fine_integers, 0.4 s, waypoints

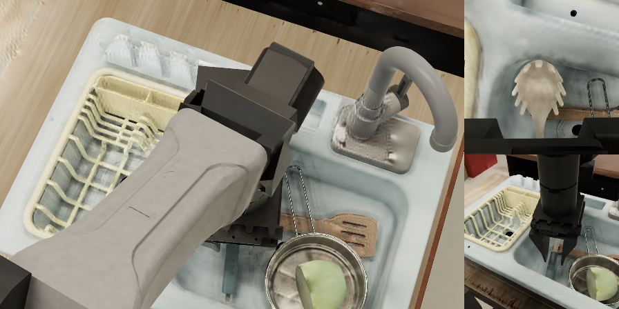R 207 -44 50, 10 2 -99, 25 -97 0, 29. Camera 53 -97 767, 32 12 -94, 34 -94 0
20664,-4366,5011,-31008,-3949,-1630,2885

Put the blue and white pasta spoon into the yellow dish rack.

20582,-4361,5018,-31041,-3961,-1508,0
